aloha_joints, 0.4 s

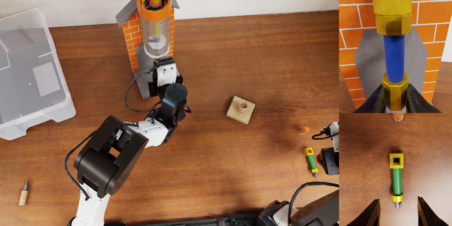R joints -58 78 50 -54 -13 -61, 165 -438 91, 26 1 -97, 6 -100 1, 35. L joints -40 123 63 53 -50 -5, 484 25 137, 97 20 -11, 19 -98 -2, 20. Camera 23 29 893, 37 -3 -93, -8 -100 0
[-0.692, 2.138, 1.094, 0.924, -0.875, -0.079, 0.20, -1.020, 1.369, 0.880, -0.946, -0.227, -1.062, 0.35]

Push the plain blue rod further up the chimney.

[-0.692, 2.094, 1.098, 0.928, -0.874, -0.081, 0.08, -1.020, 1.369, 0.880, -0.946, -0.227, -1.062, 0.36]
